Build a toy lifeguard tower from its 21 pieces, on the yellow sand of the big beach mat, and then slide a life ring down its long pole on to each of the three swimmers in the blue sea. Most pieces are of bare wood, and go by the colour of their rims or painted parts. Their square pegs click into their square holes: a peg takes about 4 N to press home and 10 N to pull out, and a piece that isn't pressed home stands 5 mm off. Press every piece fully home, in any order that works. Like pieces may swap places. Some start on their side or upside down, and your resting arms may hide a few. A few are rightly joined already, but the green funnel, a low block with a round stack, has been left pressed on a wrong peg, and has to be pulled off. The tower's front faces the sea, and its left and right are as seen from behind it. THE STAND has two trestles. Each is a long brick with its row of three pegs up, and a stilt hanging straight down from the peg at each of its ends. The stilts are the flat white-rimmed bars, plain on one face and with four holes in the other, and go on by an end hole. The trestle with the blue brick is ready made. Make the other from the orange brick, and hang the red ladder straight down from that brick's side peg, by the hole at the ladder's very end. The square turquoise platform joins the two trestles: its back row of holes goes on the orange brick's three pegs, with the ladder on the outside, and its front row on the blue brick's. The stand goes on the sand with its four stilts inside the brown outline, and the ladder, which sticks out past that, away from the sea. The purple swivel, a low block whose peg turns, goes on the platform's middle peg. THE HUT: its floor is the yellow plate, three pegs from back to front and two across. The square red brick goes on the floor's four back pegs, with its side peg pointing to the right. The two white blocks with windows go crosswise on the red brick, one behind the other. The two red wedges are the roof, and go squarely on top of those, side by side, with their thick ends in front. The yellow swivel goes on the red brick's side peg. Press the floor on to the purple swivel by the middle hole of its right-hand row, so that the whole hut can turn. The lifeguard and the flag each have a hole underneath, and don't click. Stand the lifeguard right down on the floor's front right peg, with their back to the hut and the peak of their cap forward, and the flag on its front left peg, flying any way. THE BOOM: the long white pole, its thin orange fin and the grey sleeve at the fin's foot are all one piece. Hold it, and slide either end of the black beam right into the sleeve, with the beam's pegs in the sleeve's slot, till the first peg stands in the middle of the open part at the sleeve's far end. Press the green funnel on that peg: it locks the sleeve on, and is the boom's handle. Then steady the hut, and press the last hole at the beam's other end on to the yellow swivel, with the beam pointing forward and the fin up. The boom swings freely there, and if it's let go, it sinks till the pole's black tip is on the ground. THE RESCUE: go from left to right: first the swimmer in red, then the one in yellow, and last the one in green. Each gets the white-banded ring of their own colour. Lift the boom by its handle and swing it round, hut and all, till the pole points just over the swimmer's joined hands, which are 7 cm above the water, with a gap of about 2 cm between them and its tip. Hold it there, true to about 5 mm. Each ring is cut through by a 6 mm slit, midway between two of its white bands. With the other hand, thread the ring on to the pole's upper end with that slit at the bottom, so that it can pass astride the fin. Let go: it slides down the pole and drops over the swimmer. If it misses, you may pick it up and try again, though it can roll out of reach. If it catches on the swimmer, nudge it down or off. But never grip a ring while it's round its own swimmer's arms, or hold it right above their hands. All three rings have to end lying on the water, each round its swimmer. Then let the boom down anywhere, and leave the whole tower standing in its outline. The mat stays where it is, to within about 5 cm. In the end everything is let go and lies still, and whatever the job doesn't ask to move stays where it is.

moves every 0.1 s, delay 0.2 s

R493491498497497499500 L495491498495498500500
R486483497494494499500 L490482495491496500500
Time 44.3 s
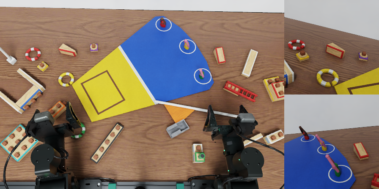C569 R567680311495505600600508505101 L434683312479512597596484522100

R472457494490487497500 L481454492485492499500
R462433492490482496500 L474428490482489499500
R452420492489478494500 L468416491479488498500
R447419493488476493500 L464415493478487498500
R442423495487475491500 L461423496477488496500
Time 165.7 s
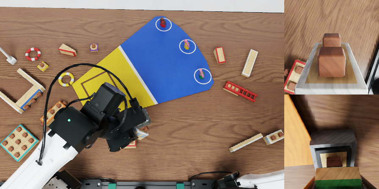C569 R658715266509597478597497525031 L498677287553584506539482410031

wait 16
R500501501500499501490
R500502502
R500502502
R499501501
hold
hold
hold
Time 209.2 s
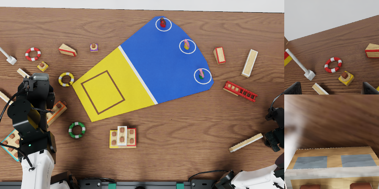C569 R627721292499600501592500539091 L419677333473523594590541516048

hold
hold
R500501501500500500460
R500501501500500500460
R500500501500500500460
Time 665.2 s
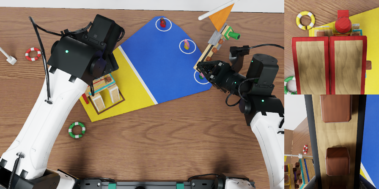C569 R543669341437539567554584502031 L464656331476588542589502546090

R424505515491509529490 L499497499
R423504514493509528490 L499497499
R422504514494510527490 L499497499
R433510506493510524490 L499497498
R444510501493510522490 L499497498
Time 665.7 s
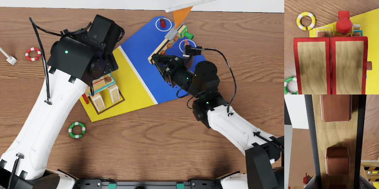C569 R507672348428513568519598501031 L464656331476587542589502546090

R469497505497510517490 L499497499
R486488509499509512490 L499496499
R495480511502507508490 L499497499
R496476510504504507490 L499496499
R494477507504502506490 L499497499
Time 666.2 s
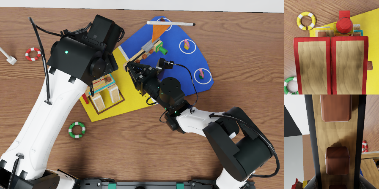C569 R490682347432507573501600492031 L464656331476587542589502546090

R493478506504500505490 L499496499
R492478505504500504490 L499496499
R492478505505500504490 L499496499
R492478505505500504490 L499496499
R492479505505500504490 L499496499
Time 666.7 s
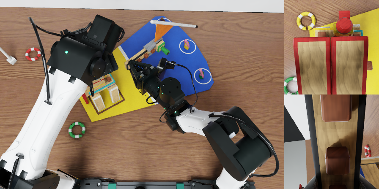C569 R491681348434506575499600491031 L464656331476587542589502546090

R492479505505500504490 L500497499
R492478505505500504490 L500498499
R492478504505500504490
R492478504505500504490
R492478504505499504490
R491477504505499504490
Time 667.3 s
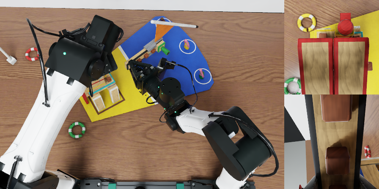C569 R491681349434506575499600491031 L464655331476587544589502546090

R491478504505499504490
R491478504505499504490
R491478504505499504490
R491477504505499504490
R491478504505499504490
R493482502504499503490
R494486501503499503490
R494486501503499503490
R494486501503499502490
R494487501502499502490
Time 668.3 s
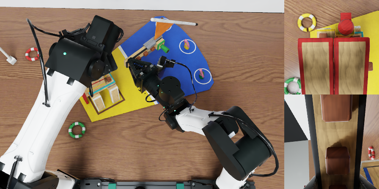C569 R491679349434504575498600493031 L464655331476587544589502546090

R494487501502499502490
R494486501503499502490 L499503502
R494486501503499502490 L498506504
R494487501503499502490 L497513508499499500500
R494487501502499502490 L495518511
R494487501502499502490 L492522512
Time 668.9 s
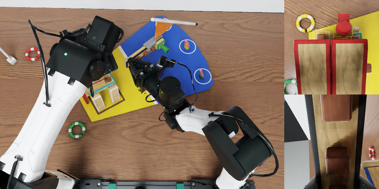C569 R491679349434504575498600493031 L464656332476586545589501547090

R494486501503499502490 L492525511497500500500
R494486501503499502490 L494522508496501500500
R494487501503499502490 L496519506496502500500
R494487501502499502490 L498513504497502500500
R494487501502499502490 L500511502496502500500
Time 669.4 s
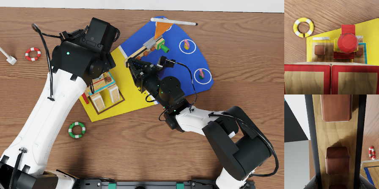C569 R491679349434504575498600493031 L461663337475586545587500549090

R494486501503499502490 L500507501497502499500
R494486501503499502490 L501506502497502499500
R494487501503499502490 L501506502497502499500
R494487501502499502490 L501506501497502499500
R494487501502499502490 L501506501497502499500
R494486501503499502490 L501506501497501500500
R494487501503499502490 L501506501497501500500
R494487501502499502490 L501506501
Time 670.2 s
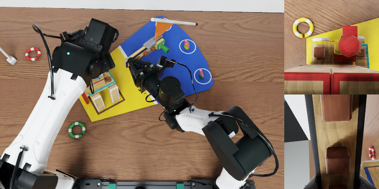C569 R491679349434504575498600493031 L461665337475586545587500549090

R494487501502499502490 L501506502
R494486501503499502490 L501506502
R494486501503499502490 L501506501
R494487501502499502490 L501506502
R494487501502499502490 L501506502
R494486501503499502490 L501506502
R494486501503499502490 L501506501
R494487501502499502490 L501506502
R494487501503499502490 L501506502
R494487501503499502490 L501506502
R494487501502499502490 L501506501
R494487501502499502490 L501506502
R494486501503499502490 L501505501
R494486501503499502490 L501505501
R494486501503499502490 L501505501
R494487501502499502490 L501505501
R494487501502499502490 L501505501
R495489500 L501505501
R495491499 L501505501
R495491499 L500504501
R495491500
R495491500
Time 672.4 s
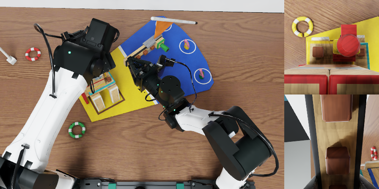C569 R490678350434503575497600494031 L461666337475587543588501548090

R496491499
R496491499
R496491499
R496491499 L500499500500500500460
R496491499 L500499500500500500460
R496491499 L500499501501500500460
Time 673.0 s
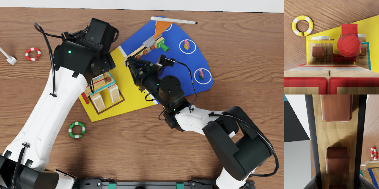C569 R490678350434503575497600494031 L461666337475587543588502548080

R496491499 L501499501501500499460
R496492499 L501499501501500499460
R497493499 L501499501501500499460
R499495499
R499495499
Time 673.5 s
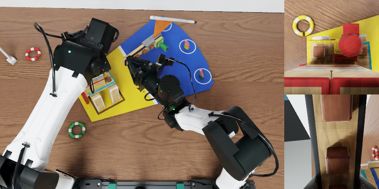C569 R490677350434502575497600495031 L461666337475587543588502548063

R499495499
R499495499
R499495499
R499495499
R499495499
R499495499
R499496499
R500496499
R500496499
R500496499
R500496499
R500496499
R500496499
R501497500
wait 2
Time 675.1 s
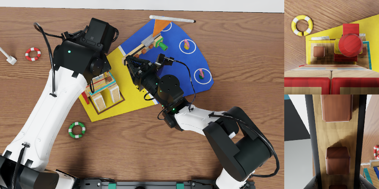C569 R489676350433501575496600495031 L461666337476587543588501547063

hold
L500501499499500500490
L500502499
L501508497497501500490
L502513495494501499490
L502510493495504499490
L502508493496508498490
L501509494495515498490
L501510495494521500490
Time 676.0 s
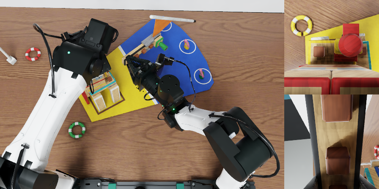C569 R489676350433501575496600495031 L461666337477587544588500547063

L501510496494527501490
L501510496494530502490
L501510496494532502490
L501510497494534503490
L501510497494534503490
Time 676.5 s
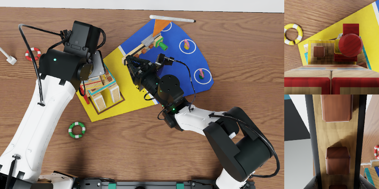C569 R489676350433501575496600495031 L461666338490587549597498523063

L501510497495534504490
L501513499494534504490
L501515502493534504490
L501515502493534504490
L500514502493534504490
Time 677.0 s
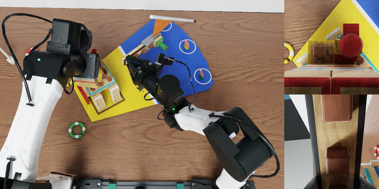C569 R489676350433501575496600495031 L461666339509587549599499485063

L500516501493530504490
L499519499493527504490
L498519498494519504490
L498520498493513503490
L497520498492508503490
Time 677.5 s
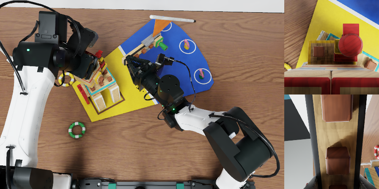C569 R489676350433501575496600495031 L462666340524587543587500451063

L496520498492504503490
L496520498492502503490
L496520497492501503490
L495520497492501503490
L495520497492501503490
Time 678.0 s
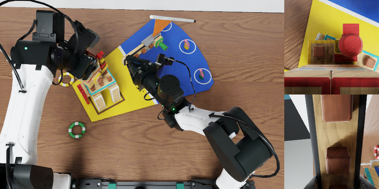C569 R489676350433501575496600495031 L462666340527587542583501444063

L496520497492501503490
L495520497492501503490
R500495500500499500490 L495520497492501503490
R499489501500497499490 L495520497492501503490
R491488481499492498490 L495520498492501503490
R484488463499486498490 L496520497491501503490
R483497443500484499490 L495520497491501503490
R482515427500483498490 L495520498492500503490
R482538438497486495490 L496520498492500503490
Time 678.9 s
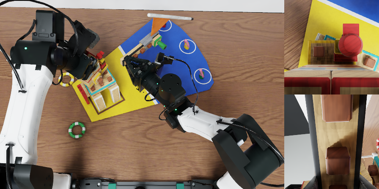C569 R487670344429501570497600495031 L462666340528586542583501444063

R483548456495491493490 L496520497492500503490
R481530481497495496490 L495520497491500503490
R479517498499498497490 L495520497491500503490
R484507506500500499490 L496520498492500503490
R487496508502501501490 L495520498492500503490
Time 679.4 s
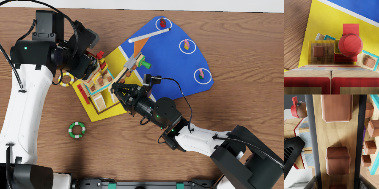C569 R478676324418502557498600494031 L462666340528586542583501444063

R491501505 L495520497491500503490
R494507503 L496520497492500503490
R495511503 L496520498492500503490
R495511503 L495520497491500503490
R495511503 L495520497491500503490
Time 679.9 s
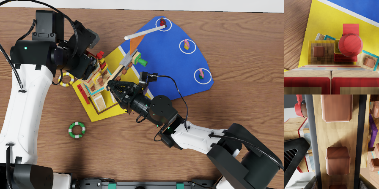C569 R476673326418499557496600496031 L462666340528586542583501444063

R495510503 L495520498492500503490
R495510503 L495520498492500503490
R497508502 L496520497492500503490
R497506501 L496520497491500503490
R497506501 L495520497491500503490
R497506501 L495520498492500503490
R497506501 L495520498492500503490
R497506501 L495520497492500503490
R497505501 L496520497491500503490
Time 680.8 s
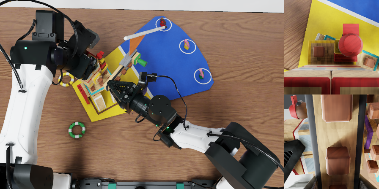C569 R475674326418500557497600495031 L462666340528586542583501444063

R498502501 L495520497491500503490
L495520497492500503490
L496520498492500503490
L496520497492500503490
L495520497492500503490
R498500500 L495520497491500503490
R497499501 L496520497491500503490
R495498502501501500490 L496520497492500503490
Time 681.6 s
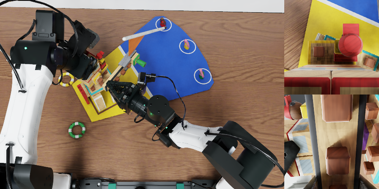C569 R475675326418501557498600495031 L462666340528586542583501444063

R495498502 L495520498492500503490
R497501502 L495520497491500503490
R499502501 L495520497491500503490
R500503501 L495520498492500503490
R500503501 L495520497492500503490
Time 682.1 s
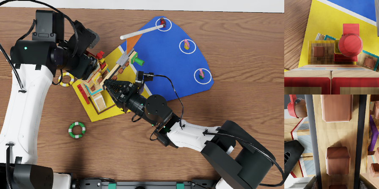C569 R473674327418500558497600496031 L462666340528586542583501444063

R500503500 L496520497492500503490
R500503500 L495520497491500503490
R500503500 L495520497491500503490
R500503500 L496520497492500503490
R500503500 L495520498492500503490
R500503500 L495520497491500503490
R500503500 L495520497491500503490
R500502500 L496520498492500503490
L496520498492500503490
L495520497492500503490
L495520497492500503490
L495520497491500503490
L496520497491500503490
L495520498492500503490
L495520498492500503490
R500501501 L495520497491500503490
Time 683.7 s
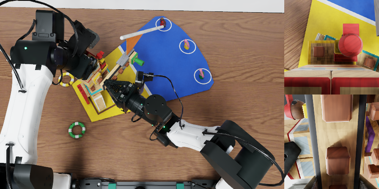C569 R473675327418501558498600496031 L462666340528586542583501444063

R499502501 L495520497491500503490
R499502501 L495520497492500503490
L495520497492500503490
L495520497492500503490
L495520497491500503490
L496520497491500503490
L495520498492500503490
L495520497492500503490
L496520497492500503490
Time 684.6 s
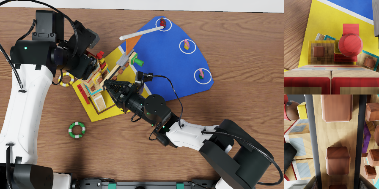C569 R473676327419501558498600495031 L462666340528586542583501444063

L495520497491500503490
L495520497491500503490
L495520498492500503490
R498499501 L495520497492500503490
R496498502 L496520497492500503490
R496498503 L496520497491500503490
R496501504500501500490 L495520497491500503490
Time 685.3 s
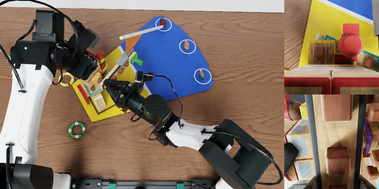C569 R472675328418500558497600496031 L462666340528586542583501444063

R497502502 L495520497492500503490
R497501501500500500490 L496520497492500503490
R497502499 L496520496491500503490
R497503499499499499490 L496520496491500503490
R497504499 L496520496491500503490
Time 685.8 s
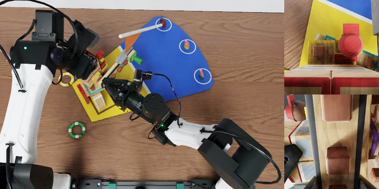C569 R472674328419499558497600497031 L462666341528586542583501444063

R498504500 L496520496491500503490
R498503501499500499490 L496520496491500503490
R499503502 L496520496491500503490
R498503501 L496520496491500503490
R498503500 L496520496491500503490
R498503500 L496520496491500503490
R498503501 L496520496491500503490
R498503500 L496520496491500503490
R498503500 L496520496491500503490
R498503501 L496520496491500503490
R498503501 L496520496491500503490
R498503501 L496520496491500503490
R498503501 L496520496491500503490
R498503501 L497520496491500503490
R497502502 L497520496491500503490
R497502501 L496521496491500503490
R496502500500499499490 L496520496491500503490
R496503499 L497521496491500503490
R496505499499499498490 L497521496491500503490
R498505501 L497521496491500503490
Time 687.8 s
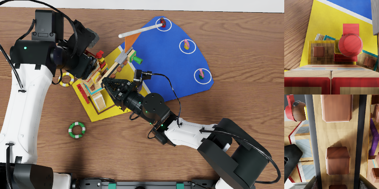C569 R471674329419499558497600497031 L462666341527586542582502444063

R499505502499500498490 L497521496491500503490
R499503502499500499490 L497521495491500503490
R499502502 L497521495491500503490
R498503501 L497521495491500503490
R498503500 L497521495491500503490
R498503501 L497521495491500503490
R498503501 L497521495491500503490
R498503501 L497521495491500503490
R498503501 L497521495491500503490
R498503501 L497521495491500503490
R498503501 L497521495491500503490
R498503501 L497521495491500503490
R498503500 L497521495491500503490
R501504498 L497521495491500503490
R505506497499500498490 L497521495491500503490
R505505497 L497521495491500503490
R505504497 L497521495491500503490
R501504498 L497521495491500503490
R498504500 L498520496491500502490
R497503501499500499490 L498520496491500502490
R497501501 L498520495491500503490
R496502500499499499490 L497520495491500503490
R495503499499498499490 L497520495491500503490
R496504499 L498520495491500502490
R497506500499499498490 L497520495491500502490
R498505501 L497520495491500502490
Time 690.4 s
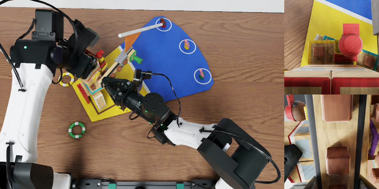C569 R471674329419499559497600497031 L462666341528586542582502443063

R499503503499501499490 L498520495491500502490
R498502501 L498519495491500502490
R497501500500499500490 L497519495491499502490
R497502500 L497519495492499502490
R497504500499499499490 L497519495492499503490
R497504500 L497520494491500503490
R497503500 L497520494491500503490
R497503500 L497520494491500503490
R497503500 L497520494491499502490
R497503500 L497520495491499502490
R497503500 L497520494491499503490
R497503500 L497520494491500503490
R497503500 L497520494491500503490
R501504498 L497519495492500503490
R505505496 L497519495491499502490
R505505497 L497520494491499502490
R505504497 L497519495491499502490
R502504499 L497520495491500503490
R498504501 L497520495491500503490
R497503501 L497519495491500503490
R496502500 L497519495491499502490
R496504500 L497519495492499502490
R496505500 L497520494491499503490
R497505501499499498490 L497520493491500503490
R498505503499500498490 L497520493491500503490
R498504502 L497520494491500502490
R498502502499500500490 L497520494491499502490
R497502501 L498520494491499502490
R496502499500498500490 L498520494491499502490
R497503500499499499490 L498520493491499502490
R497504500 L498520493491499502490
R497504500 L498520493491499502490
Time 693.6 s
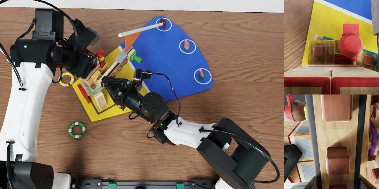C569 R471674329419499559497600497031 L462666342528586543582502443063

R497504500 L498520493491499502490
R497504500 L498520493491499502490
R497504500 L498520493491499502490
R497504500 L498520493491499502490
R497504500 L498520492491499502490
R497504500 L498520492491499502490
R497504500 L498521492491499502490
R505498499500500500490 L498520492491499502490
R512493497501501501490 L498520492490499502490
R515493494 L498521492490499502490
R517493490501500501490 L498520493491499502490
R516491489 L497519493491499503490
R514489490 L497519493491499503490
R510487493 L497519493491499503490
R507486496499499499490 L497519493491499503490
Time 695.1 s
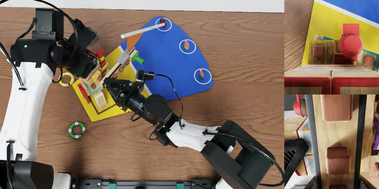C569 R473672328419498559496600498031 L462666342528586543582502443063

R505492497 L497519493491499503490
R504491498500499500490 L497519493491499503490
R504489499 L497519493491499503490
R505488499 L497519493491499503490
R505487499 L497519493491499503490
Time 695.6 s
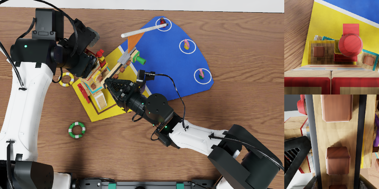C569 R474672327419501559499600496031 L462666342528586543582502443063

R505487499 L497519493491499503490
R505487499 L497519493491499503490
R505487499 L497519493491499503490
R504489499 L497519493491499503490
R503495500 L497519493491499503490
R502501501 L497519493491499503490
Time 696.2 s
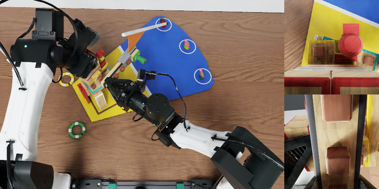C569 R474669327419499559497600497031 L462666342528586543582502443063

R501503501 L497519493491499503490
R502502501 L497519493491499503490
R501502501 L496519493491499503490
R502502501 L496519493491499503490
R502502501 L497519493491499503490
R502502501 L497519493491499503490
R501502501 L497519493491499503490
R501502501 L497519493491499503490
R501502500 L497519493491499503490
R501502500 L497519493491499503490
R501502500 L497519493491499503490
R501502500 L497519493491499503490
R501502500 L497519493491499503490
R501502500 L497519493491499503490
R501502500 L497519493491499503490
R501502500 L497519493491499503490
R500504501501500499490 L497519493491499503490
R498505502 L497519493491499503490
R497508502503500498490 L497519493491499503490
R497511502503500498490 L497519493491499503490
R496515503503500497490 L497519493491499503490
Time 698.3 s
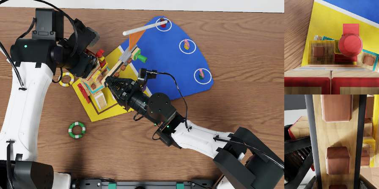C569 R475668327419498559497600498031 L462666342528586543582502443063

R495521504502500495490 L497519493491499503490
R495521504502500495490 L497519493491499503490
R496519503503500496490 L497519493491499503490
R496518503503500497490 L496519493491499503490
R496519503503500496490 L496519493491499503490
